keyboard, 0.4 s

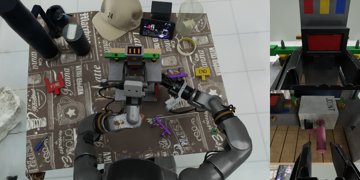R 66 709 251, -85 0 52, 0 -100 -1, 27. L -12 591 256, 3 -14 99, 100 0 -3, 44. Camera 873, -2 96 27, 100 2 0

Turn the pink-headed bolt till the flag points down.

R> a5 w3 L> x44
